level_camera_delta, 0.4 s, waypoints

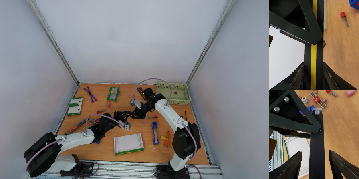R -3 709 354, -69 72 -7, 26 34 90, 46. L -50 714 363, 72 25 65, -1 93 -36, 27. Camera 895, 0 77 63, 100 0 0

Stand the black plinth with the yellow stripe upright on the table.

R502501502501502498499 L500499500500500500473
